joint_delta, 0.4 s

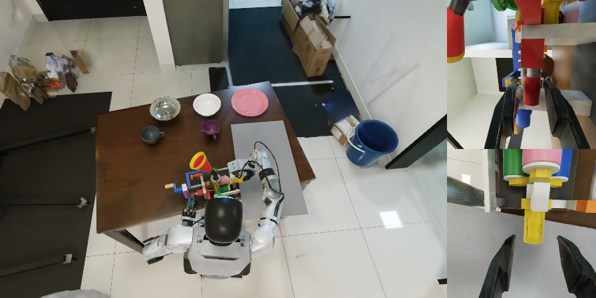R joints -82 -32 73 56 14 -2 85, 349 -76 115, -11 34 -93, 95 30 0, 49. L joints 6 36 -62 -9 45 48 54, 236 148 95, 99 -9 13, 13 6 -99, 30. Camera -181 -16 1235, 51 3 -86, 7 -100 0

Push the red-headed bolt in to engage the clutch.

R500500500500500500500501 L488497507503491502488501
